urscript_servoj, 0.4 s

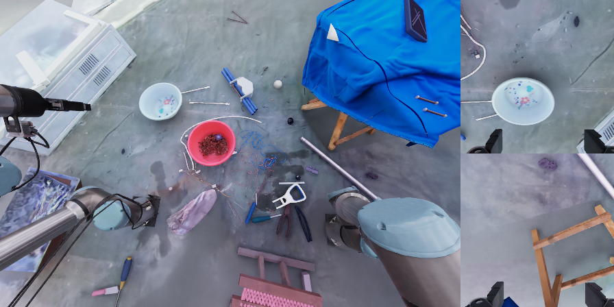R joints 25 -114 103 -91 -63 -64, 380 -741 411, 48 3 -87, -3 100 2, 88. L joints 72 -127 111 -102 -82 -14, 369 580 428, 49 0 -87, 1 100 0, 88. Camera 106 7 870, 28 6 -96, 8 -100 -4
servoj([0.4326, -1.9818, 1.8019, -1.5931, -1.1027, -1.1130]) # right
rq_move(0) # right
servoj([1.2643, -2.2175, 1.9387, -1.7864, -1.4266, -0.2530]) # left
rq_move(0) # left

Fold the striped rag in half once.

servoj([1.1559, -2.2207, 1.9284, -1.7373, -1.3754, -0.3851]) # left
rq_move(116) # left
